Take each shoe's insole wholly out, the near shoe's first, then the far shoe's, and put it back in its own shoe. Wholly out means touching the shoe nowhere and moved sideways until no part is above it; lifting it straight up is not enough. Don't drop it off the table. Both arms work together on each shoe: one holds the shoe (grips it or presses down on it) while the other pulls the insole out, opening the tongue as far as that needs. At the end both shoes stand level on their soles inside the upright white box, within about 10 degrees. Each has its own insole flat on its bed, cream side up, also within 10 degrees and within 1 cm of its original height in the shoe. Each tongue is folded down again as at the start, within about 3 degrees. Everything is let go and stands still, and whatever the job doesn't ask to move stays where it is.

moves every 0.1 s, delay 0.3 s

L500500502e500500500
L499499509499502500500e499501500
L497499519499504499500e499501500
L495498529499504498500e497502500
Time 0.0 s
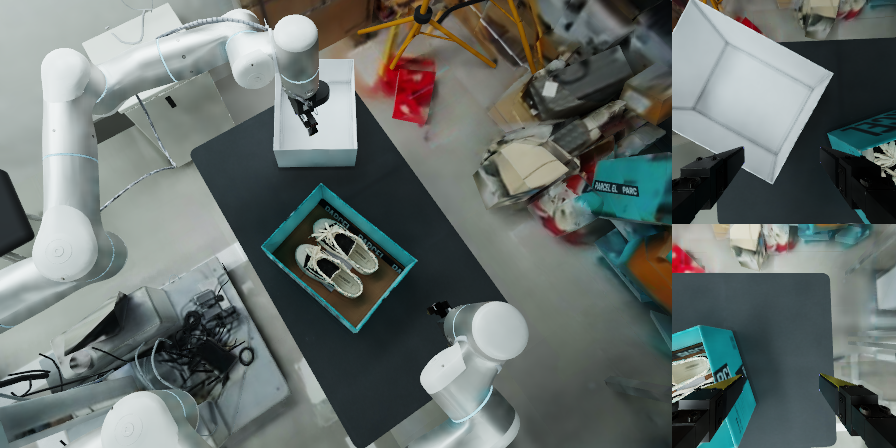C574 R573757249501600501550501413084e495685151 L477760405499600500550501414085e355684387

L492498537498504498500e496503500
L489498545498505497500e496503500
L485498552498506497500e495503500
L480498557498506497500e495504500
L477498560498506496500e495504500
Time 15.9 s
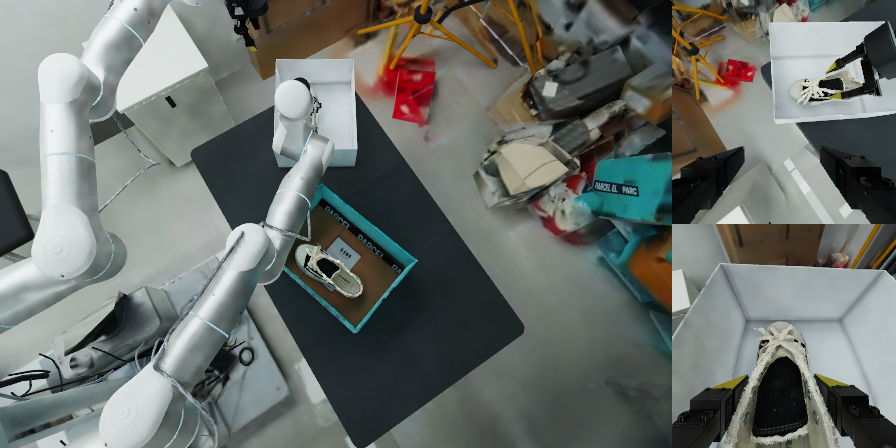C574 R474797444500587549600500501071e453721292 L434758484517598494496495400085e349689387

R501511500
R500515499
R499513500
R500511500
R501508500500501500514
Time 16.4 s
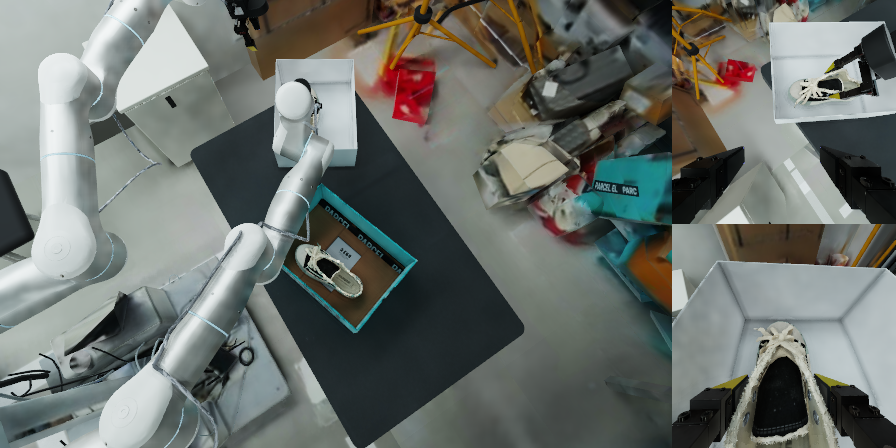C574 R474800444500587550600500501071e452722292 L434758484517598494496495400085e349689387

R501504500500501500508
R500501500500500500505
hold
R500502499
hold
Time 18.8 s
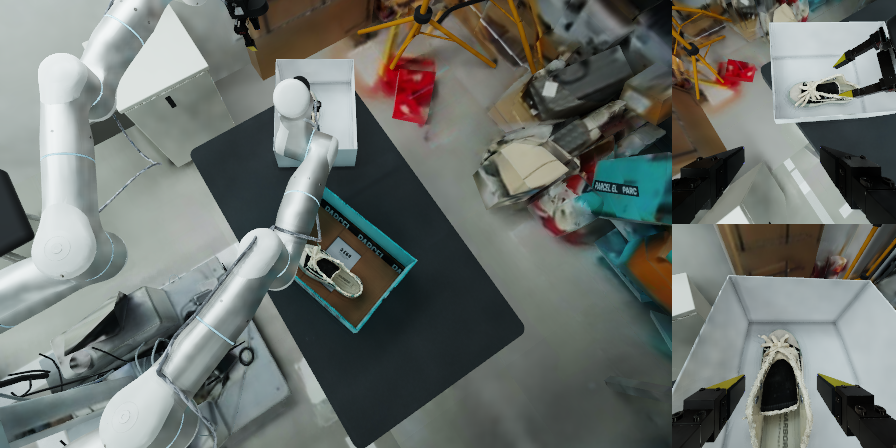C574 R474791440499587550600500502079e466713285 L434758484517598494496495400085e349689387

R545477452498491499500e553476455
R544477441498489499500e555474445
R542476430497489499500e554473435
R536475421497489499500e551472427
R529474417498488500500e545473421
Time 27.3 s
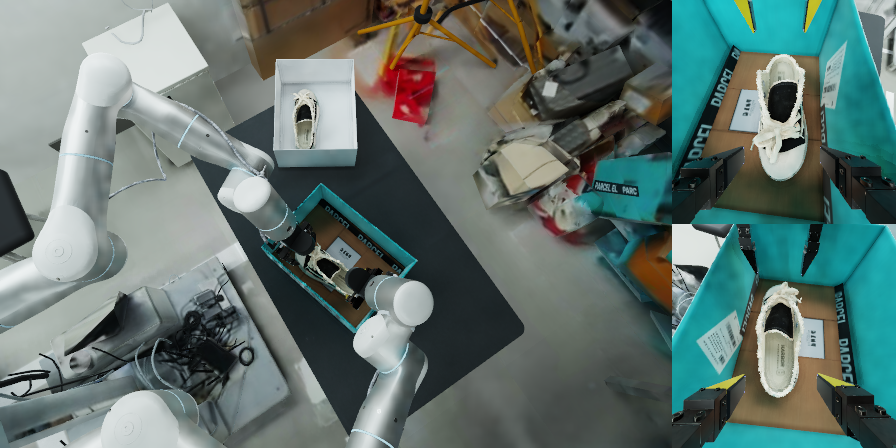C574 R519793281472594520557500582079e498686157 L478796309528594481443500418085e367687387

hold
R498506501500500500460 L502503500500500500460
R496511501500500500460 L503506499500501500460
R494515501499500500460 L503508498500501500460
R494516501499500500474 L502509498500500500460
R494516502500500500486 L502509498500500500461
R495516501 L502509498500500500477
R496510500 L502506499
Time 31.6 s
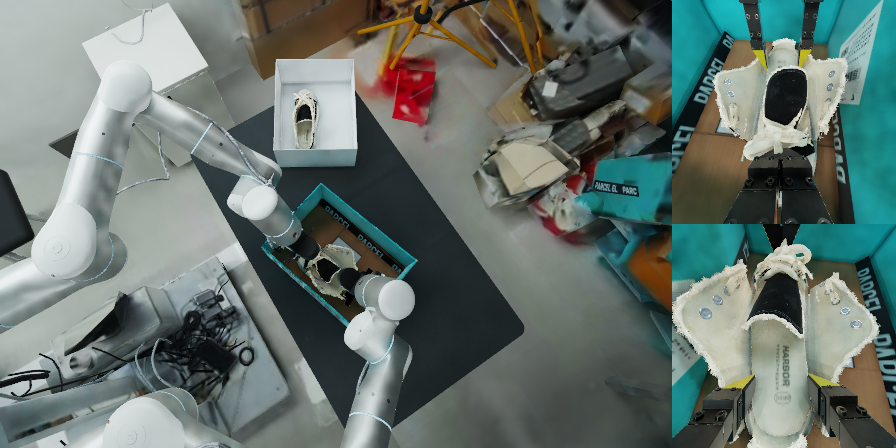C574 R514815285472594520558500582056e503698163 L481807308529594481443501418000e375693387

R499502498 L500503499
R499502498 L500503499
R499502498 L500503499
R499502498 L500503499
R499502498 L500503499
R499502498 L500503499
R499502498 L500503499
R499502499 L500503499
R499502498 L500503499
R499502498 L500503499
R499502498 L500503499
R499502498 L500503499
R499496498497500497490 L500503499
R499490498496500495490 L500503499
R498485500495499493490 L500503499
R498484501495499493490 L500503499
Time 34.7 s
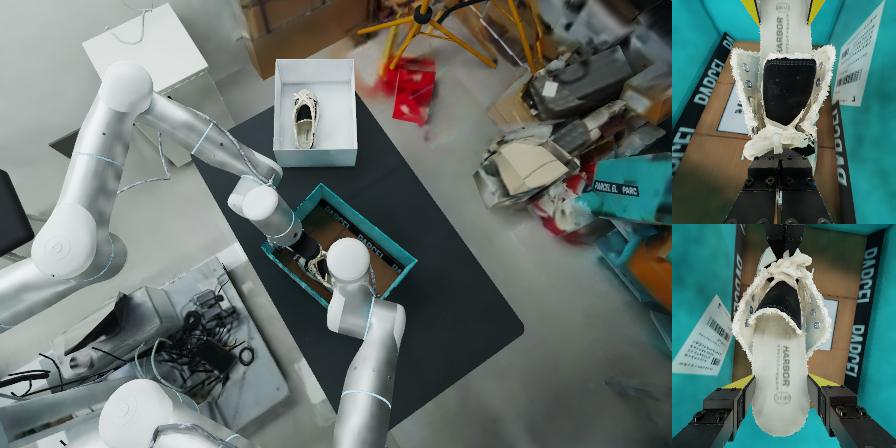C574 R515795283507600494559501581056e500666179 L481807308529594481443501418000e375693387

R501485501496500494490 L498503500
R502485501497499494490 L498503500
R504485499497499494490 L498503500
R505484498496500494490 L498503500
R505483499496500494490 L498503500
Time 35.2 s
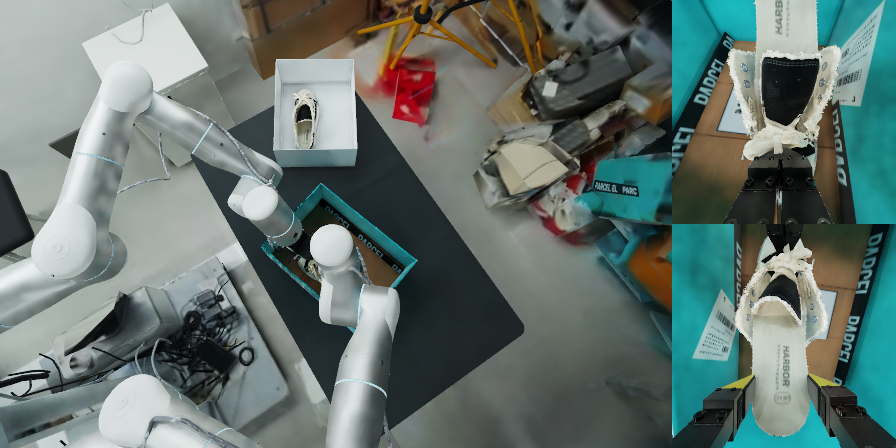C574 R516788282518597487558501582056e497658184 L481807308529594481443501418000e375693387

R505483500497499494490 L498503500
R504486500498499495490 L498503500
R502492500499500497490 L498503500
R501496501 L498503500
R501498500 L498503500
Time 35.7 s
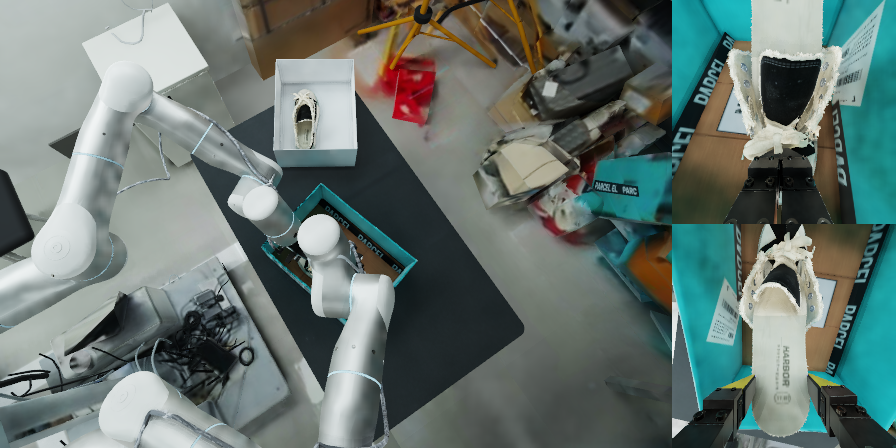C574 R518782281527594481558501582056e494652187 L481807308529594481443501418000e375693387

R501499500 L498503500
R502499500 L498503500
R502498500 L498503500
R501499500 L498503500
L498503500
L498503500
L498503500
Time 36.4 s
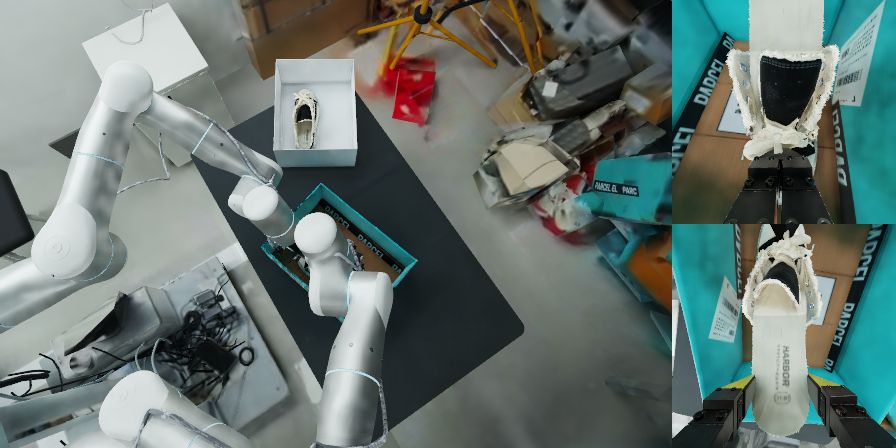C574 R518781281528594480558500582056e494651187 L481807308529594481443501418000e376693387

L498503500
L498503500
L498503500
R509495498e498498496 L498503500
R531481490499500499490e494495486 L498503500
R560461478e487491473 L498503500
R582443465500502497490e481488461 L498503500
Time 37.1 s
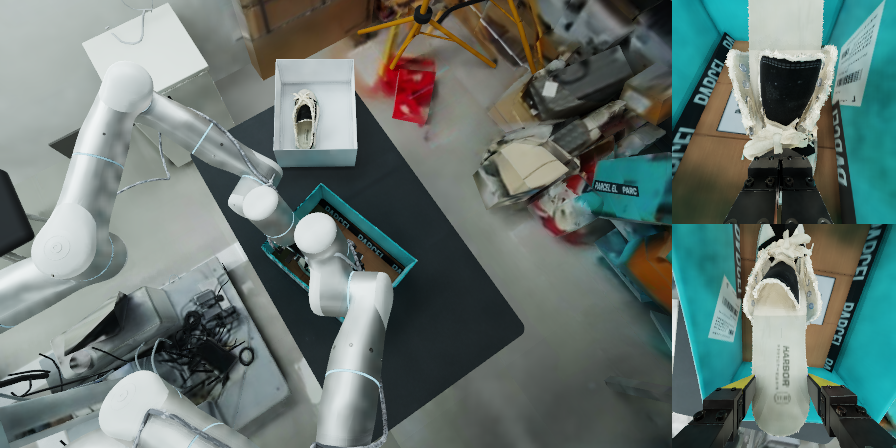C574 R519781281528594480557500582056e492650185 L481807308529594481443501418000e376693387

R592432450500504497490e476488454 L498503500
R586430440501504498490e473490454 L498503500
R576433437502504498490e473492457 L498503500
R557445441502504499490e477494465 L498503500
R534465460502504499490e485497478 L498503500
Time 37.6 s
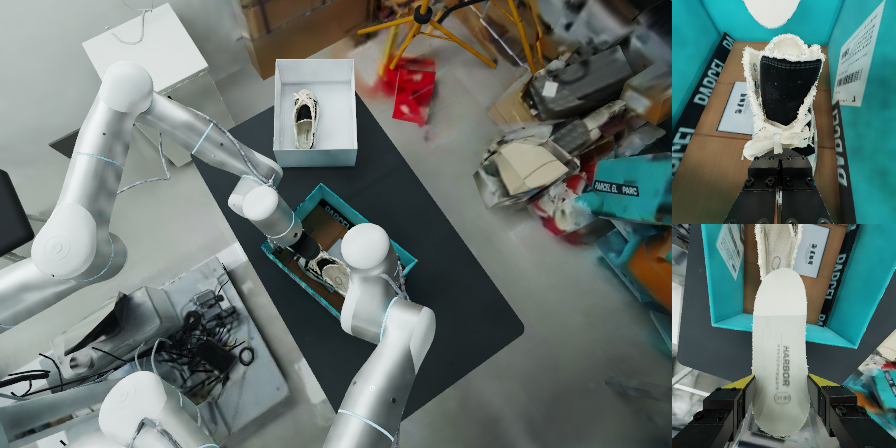C574 R554755262530593478555502584056e485646172 L481807308529594481443501418000e376693387

R514486482e493499491 L498503500
R502499496 L498503500
R499503500 L498503500
R499503500 L498503500
R499502500 L498503500
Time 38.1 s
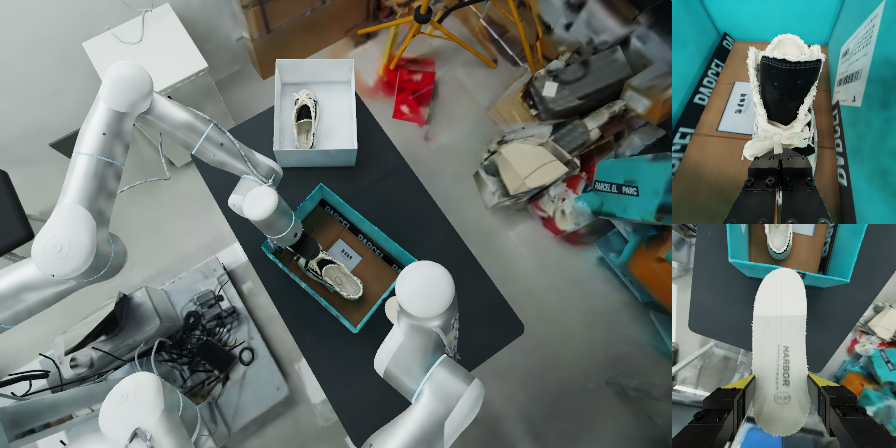C574 R570739245531593478558499582056e477644161 L481807308529594481443501418000e376693387

L498503500
L498503500
L498503500
L498503500
L498503500
L498503500
L498503500
L498503500
L498503500
R493507507e503500504 L498503500
R474524526e509501513 L498503500
R448546547e517503525 L498503500
R426561557497497501490e522505534 L498503500
R415563554497495501490e522506537 L498503500
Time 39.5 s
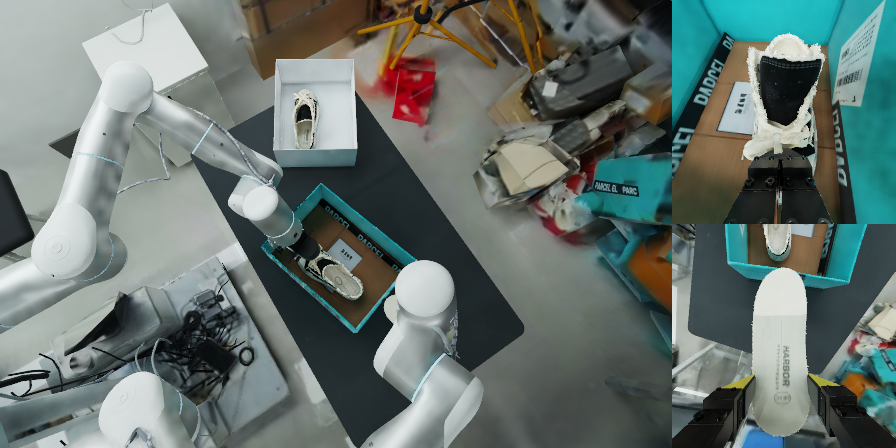C574 R567742249531593479560498580056e479645164 L481807308529594481443501418000e376693387

R421553543499495501490e518506532 L498503500
R444535525499496502490e511504521 L498503500
R475515510499497501490e504501510 L498503500
R494503503 L498503500
L498503500
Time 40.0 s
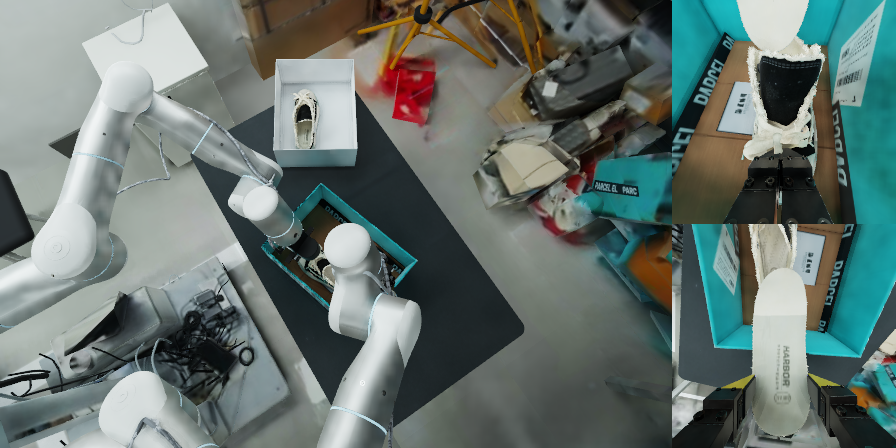C574 R533768271530593478558500581056e487647175 L481807308529594481443501418000e376693387

L498503500
L498503500
L498503500
L498503500
L498503500
L498503500
L498503500
L498503500
L498503500
L498503500
L498503500
R496503503 L498503500
R492507505 L498503500
R489510507 L498503500
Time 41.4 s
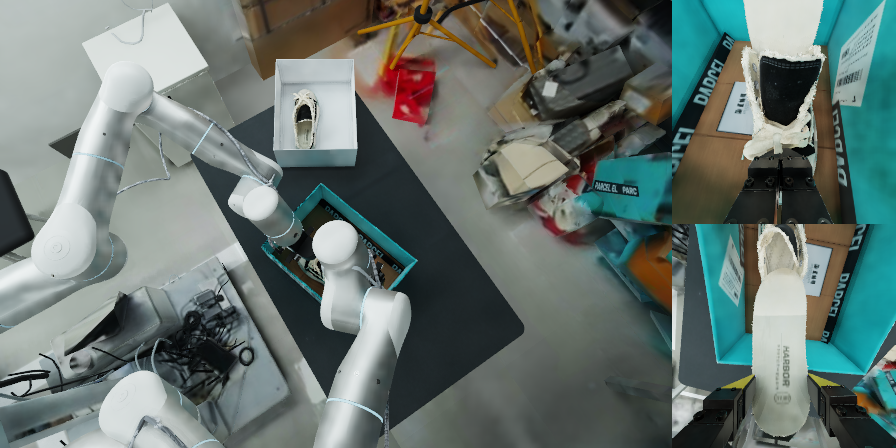C574 R532769271531593478557500582056e488647178 L481807308529594481443501418000e376693387

R488511508 L498503500
R488511508 L498503500
R488511508 L498503500
R490509506 L498503500
R490509506 L498503500
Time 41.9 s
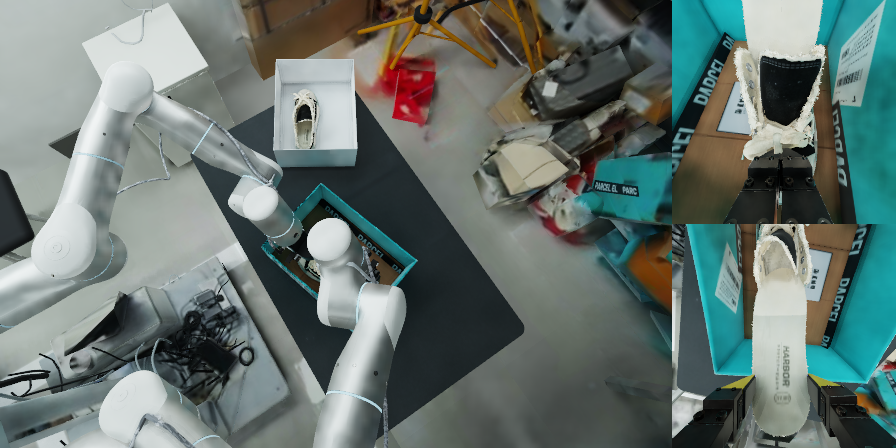C574 R528772274531593478558500581056e489648181 L481807308529594481443501418000e376693387

R489510507501500502490 L498503500
R488511508 L498503500
R488512507 L498503500
R488512507501499502490 L497503500
R488512507 L497503500
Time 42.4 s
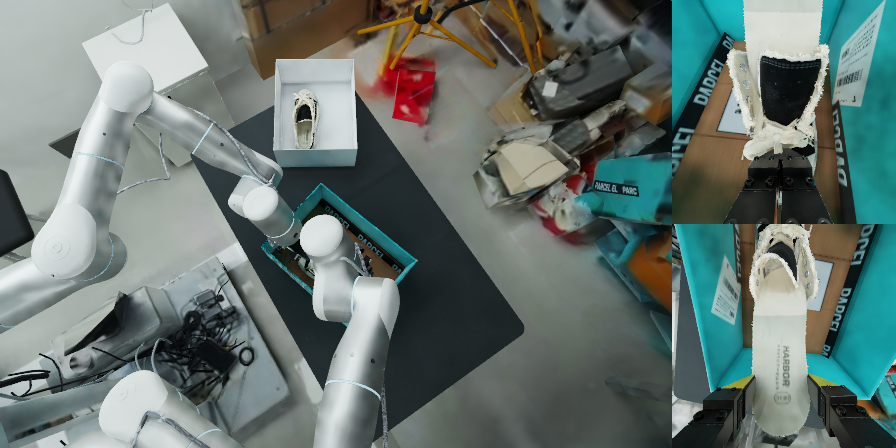C574 R523776277530593479558500581056e491649184 L481807308529594481443501418000e376693387

R492509504 L498503500
R492511504502499504490 L498503500
R493514504503500506490 L498503500
R494516501503501507490 L497503500
R495516502504500507490 L497503500
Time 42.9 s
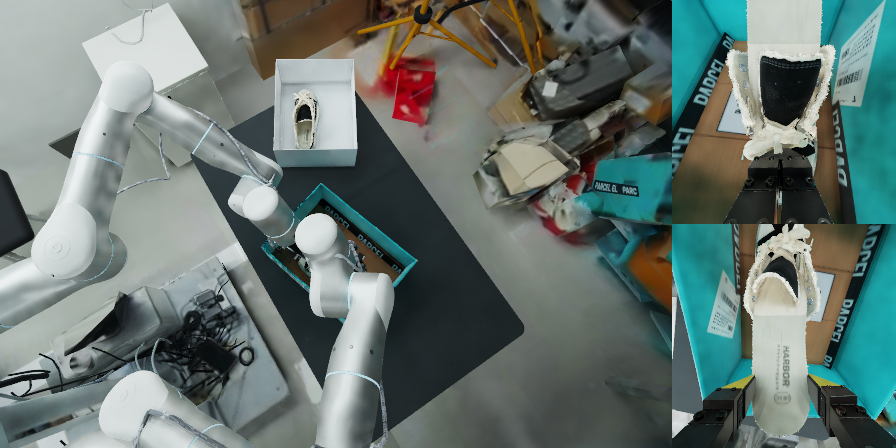C574 R519781281528594482557499582056e494652186 L481807308529594481443501418000e376693387

R495516502504501507490 L498503500
R496513501503501505490 L498503500
R497513501503500505490 L497503500
R496514502504500507490 L497503500
R496516501504501508490 L498503500
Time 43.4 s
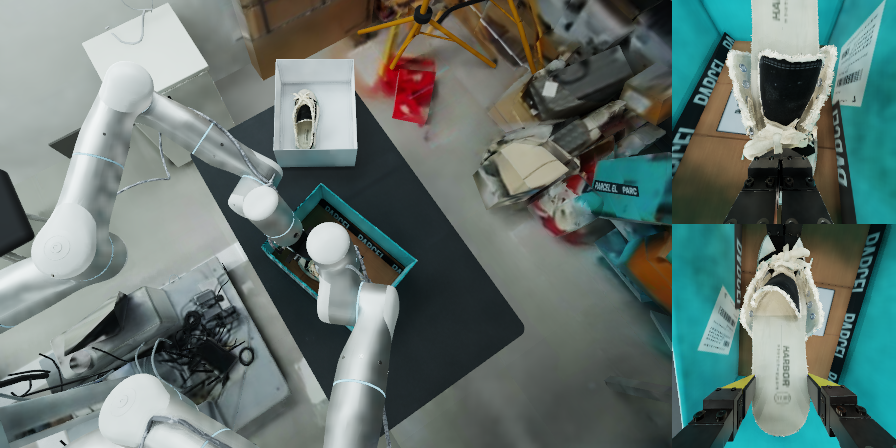C574 R517788282518598488557500582056e497659182 L481807308529594481443501418000e376693387

R497517501504501507490 L498503500
R497515501504501506490 L497503500
R496514501504501507490 L497503500
R496513501504501507490 L498503500
R497513501504501507490 L498503500
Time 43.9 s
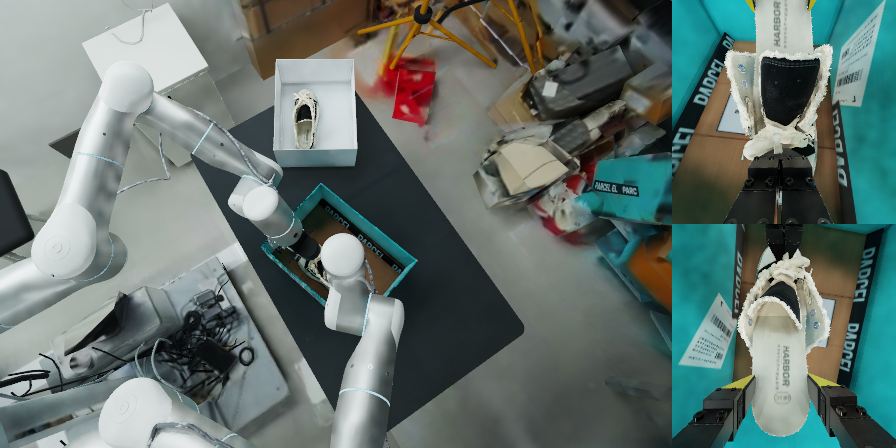C574 R515794283507600496557499582056e499666178 L481807308529594481443501418000e376693387

R497512501503500506490 L498503500
R497510501503500505490 L498503500
R497509501503500505490 L497503500
R498509500502501504490 L497503500
R499509499502501504490 L498503500
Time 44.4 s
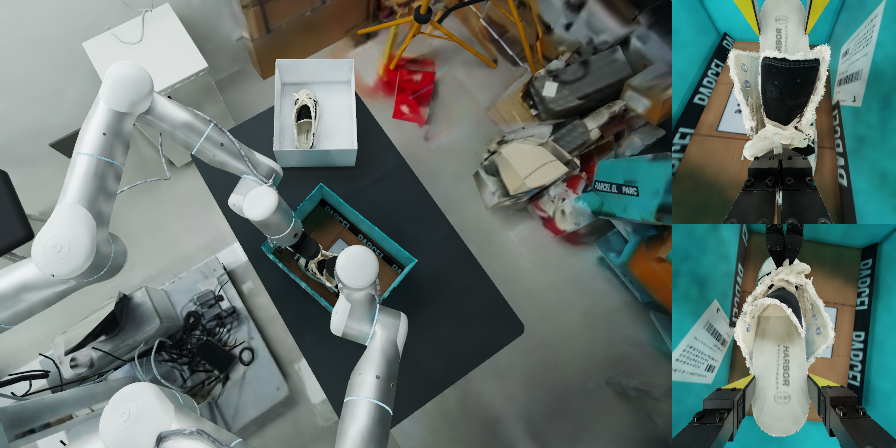C574 R513799284497600503557500582056e501674173 L481807308529594481443501418000e376693387

R498507500502500504490 L498503500
R499507500501501503490 L498503500
R499506500501501502490 L497503500
R499506501502500502490 L497503500
R499505501502500503490 L498503500
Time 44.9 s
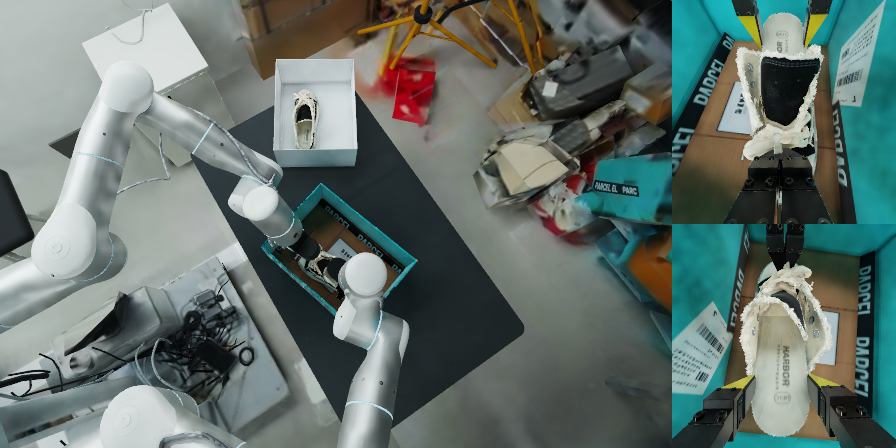C574 R513802285491599506557500582056e502679171 L481807308529594481443501418000e376693387

R499504500 L498503500
R500503499500501501514 L497503500
R500502500500500501511 L497503501
R500502500500500501509 L497503501
L497503501
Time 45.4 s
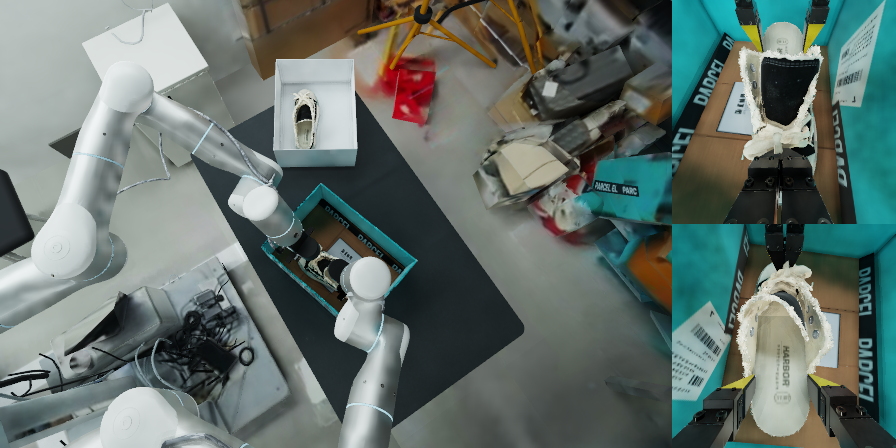C574 R512804285489599508557500582057e502681170 L482807308529594481443501418000e376693387

R498501500 L497503501
R498501500 L497503501
R498495500 L497503501
R499489500 L497503501
R500490501 L497503501
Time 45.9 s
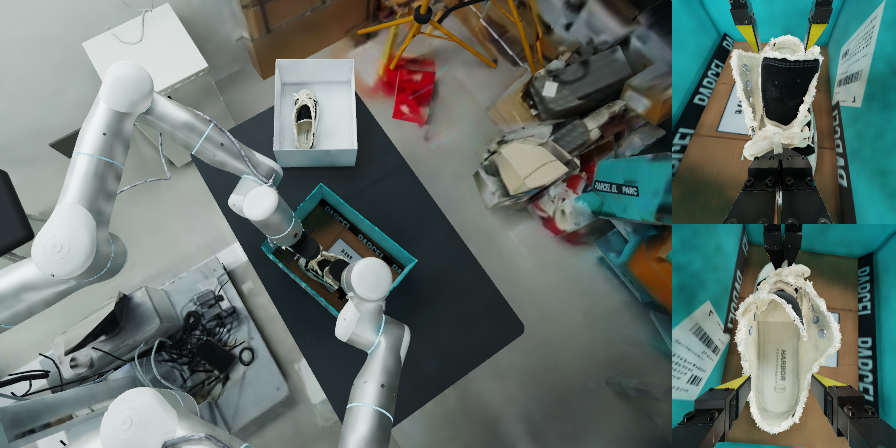C574 R513804285488599509558500582066e502681170 L482807308529594481443501418000e376693387

R502494501 L497503501
R501498500 L497503501
R501498500 L497503501
L497503501
L497503501
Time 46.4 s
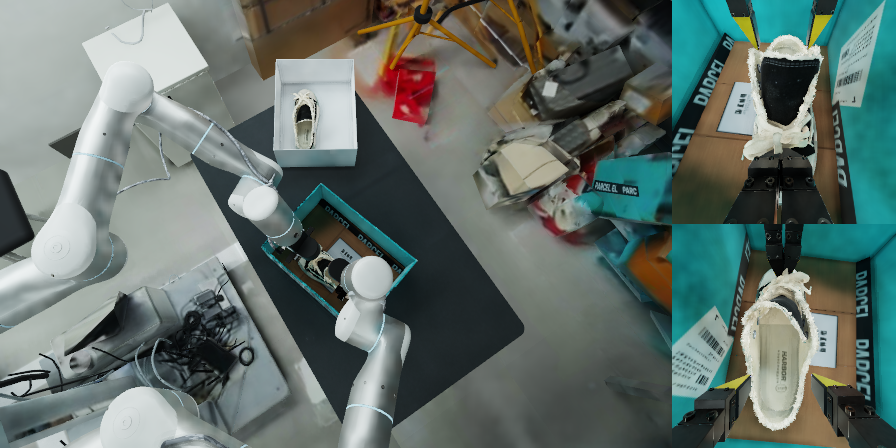C574 R512802285487599508557500582066e502680169 L482807308529594481443501418000e376693387

L497503501
L497503501
L497503501
L497503501
L497503501
L497503501
L497503501
R500500500500500500460 L497497501
R500500500500500500460 L497491501
R500500500500500500460 L497487501
R500500500500500500475 L499483499
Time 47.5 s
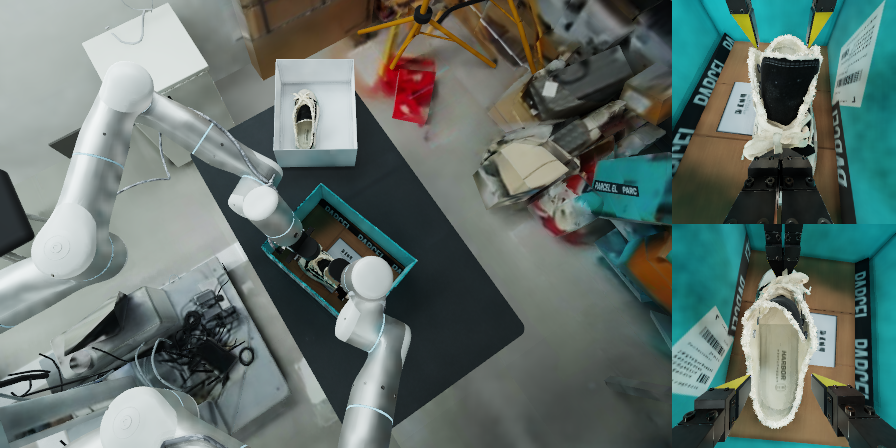C574 R512801285488599508557500582052e502680169 L481807308529594481443501418000e375693387

R500500500500500500488 L499488498
R500506499 L500492498
R501512499 L498496499
R501517499 L499496499
R501517499 L498496499
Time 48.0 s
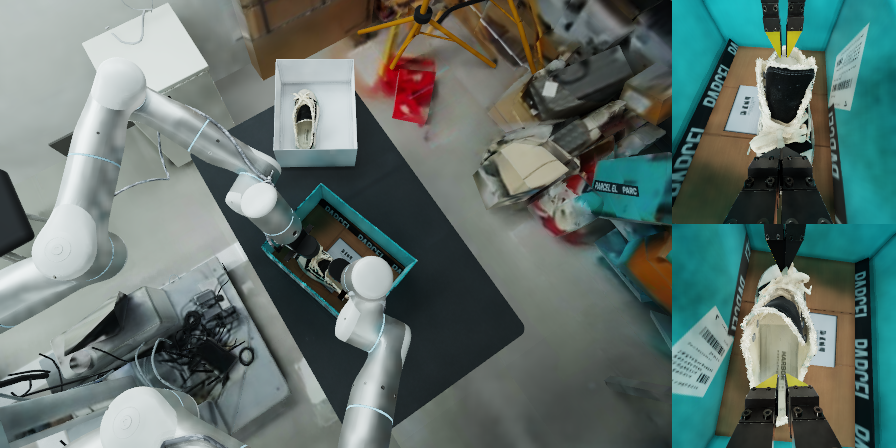C574 R512802285488599509557500582005e502681169 L481802308528594481443501418000e373690387

R501517499 L499495499
R502517499 L498496499
R502518499 L499496499
R502517498 L498496499
R502505498501500501500 L499495499
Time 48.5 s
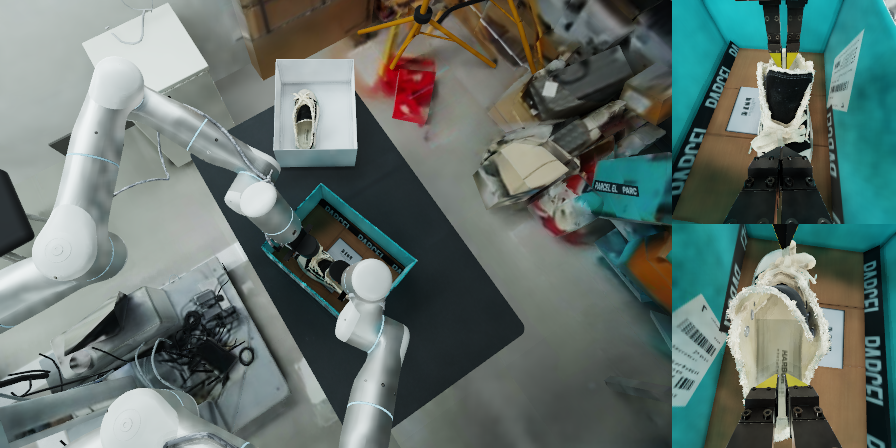C574 R513809285488599509557500582005e503684170 L481800308529594481443501418000e372690387

R502494498502500503500 L499496499
R504487498503501504500 L499496499
R504485499503501504500 L499496499
R504485499503500503500 L499496498
R503485500503500503500 L500496498
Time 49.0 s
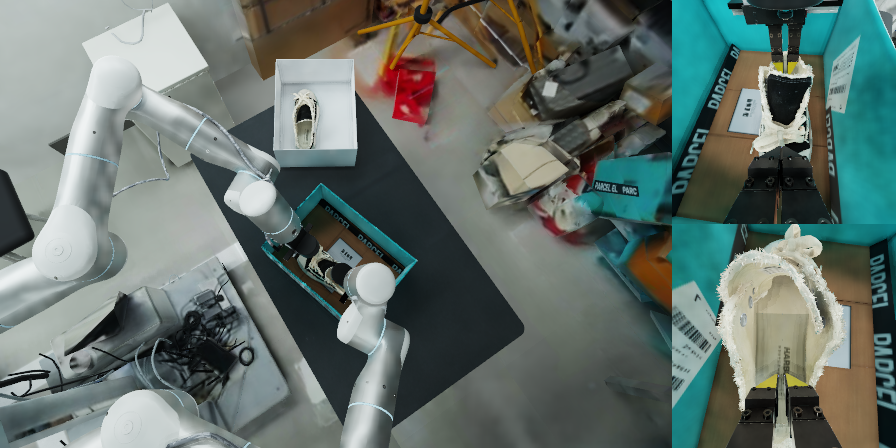C574 R514810284484598510557500582005e503686169 L481799308528594481443501418000e372689387

R503486500503501504500 L499496498
R503488500503501503500 L499497499
R505488499502501502500 L500494498
R505487498502500502500 L501491498
R506485499502500502500 L503488497
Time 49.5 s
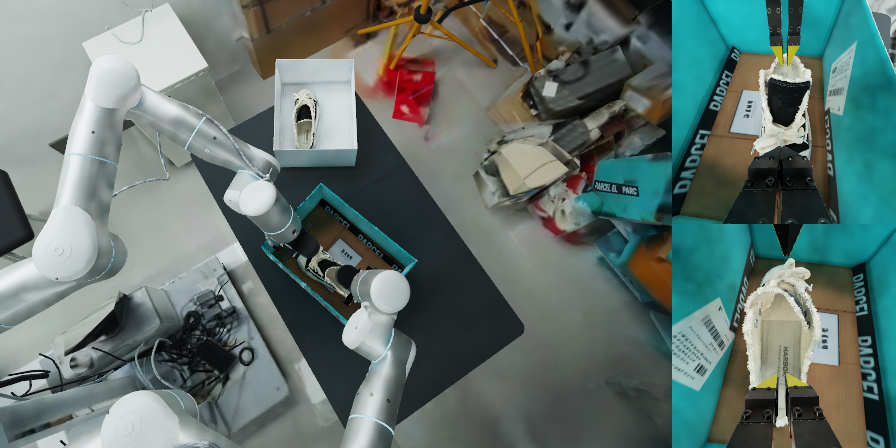C574 R515803283478596515557500582005e501687163 L481797308529594481443501418000e372688387

R506486497502501503500 L503489497
R507486498502501502500 L502489496
R508486497502501502500 L502489496
R508485497502500502500 L502488496
R507491498 L501492498
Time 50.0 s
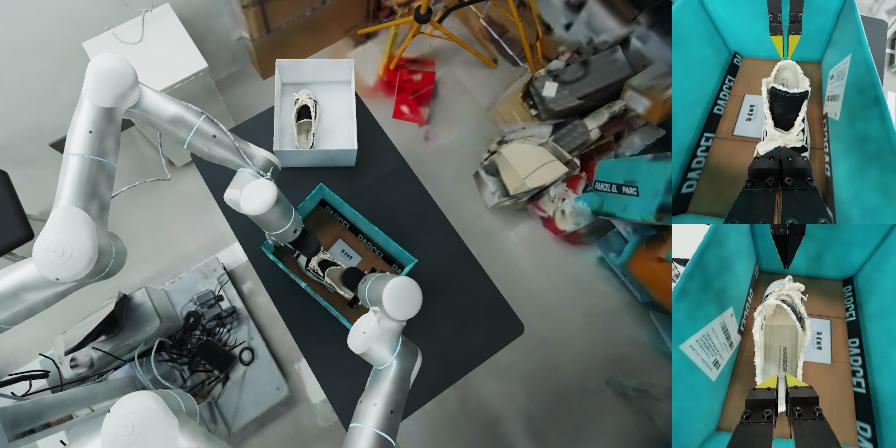C574 R517796281474595518557501582005e499686159 L482793307528594481443501418000e372687387

R504497500 L500496499
hold
hold
hold
R503497499500500500540 L504500496
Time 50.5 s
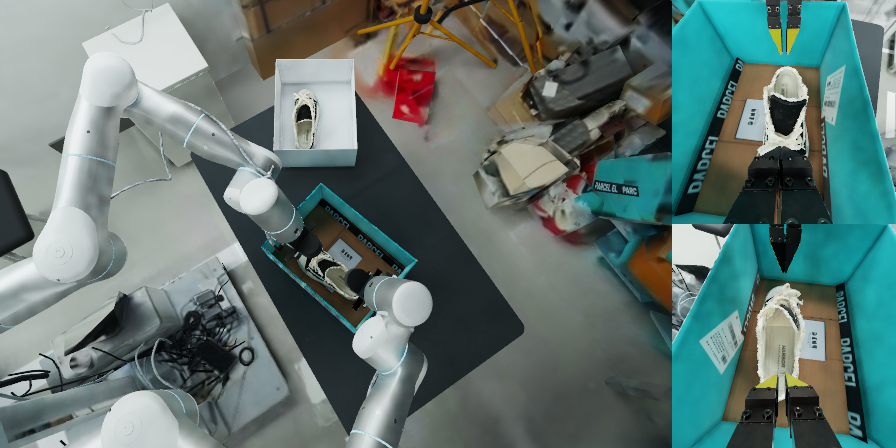C574 R518793281472594519557500582005e498686157 L483790307528594481443501418000e372686386

R505494498500500500540 L509501492
R508491497500501500540 L513501490
R509491497500501500540 L514502491
R509491497501500500527 L515502492
R508491497501500500510 L515501492
R508491497 L515501491
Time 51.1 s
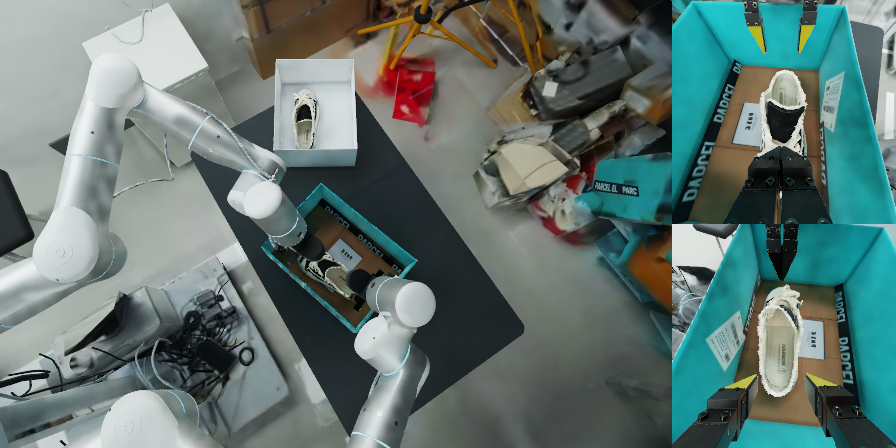C574 R520790280472594519557501582068e497685156 L486791303528594481443500418000e376686386

R506493498 L512500493
R506494498 L511504494
R506493496 L511507494
R508492496 L512510493
R508492496 L511510493
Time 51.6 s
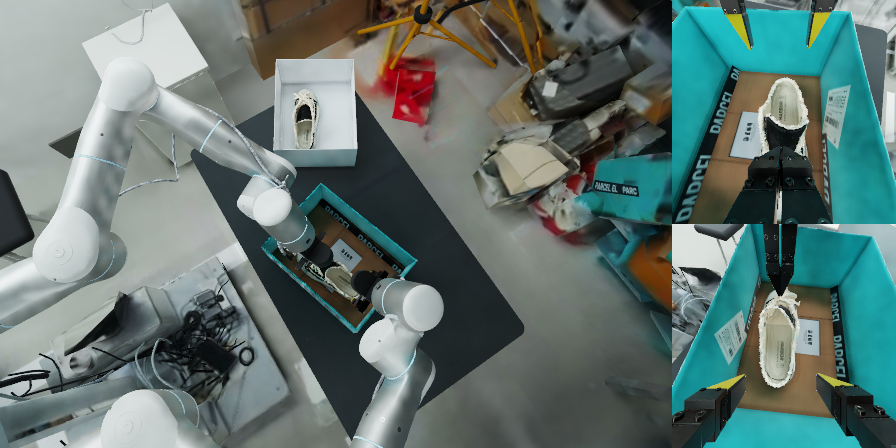C574 R523787278471594520557500582078e496684155 L492792300528594481443500418000e384688385

R508492496 L511510493
R507491496 L512510493
R507492497 L512510494
R506491498 L510511495
R505491498 L508512496
